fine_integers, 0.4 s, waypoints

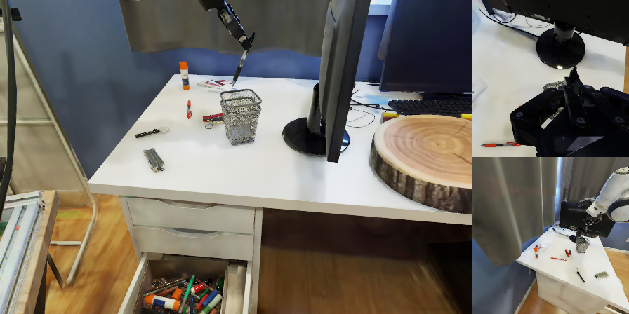R 562 449 274, 55 -11 -83, -18 -98 1, 10. Camera 310 -314 490, 23 79 -57, 96 -28 0
56182,44901,27366,29375,-2654,8968,971

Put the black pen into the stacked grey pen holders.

56174,44914,20233,29417,-2646,8935,42
